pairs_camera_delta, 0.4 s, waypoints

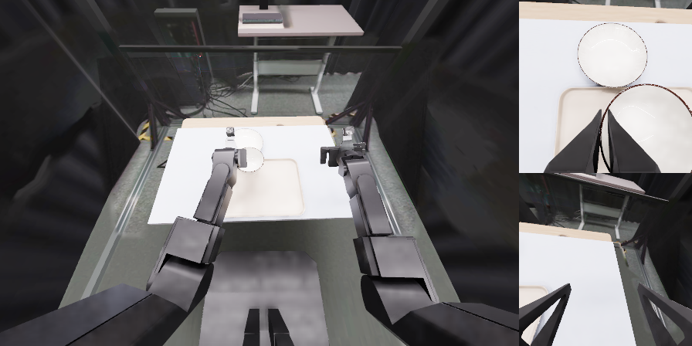R 296 -97 628, 9 -51 86, 99 -8 -15, 99. L -93 -55 649, 3 -7 100, 100 -3 -3, 8. Base. Camera 630, 1 -50 -87

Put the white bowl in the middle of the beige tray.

L: position x=+29 y=+59 z=-12 rotation rx=+1.0 ry=+1.3 rz=-0.1 grip=-8 | base forward=+0 left=+0 turn_left=+0.0
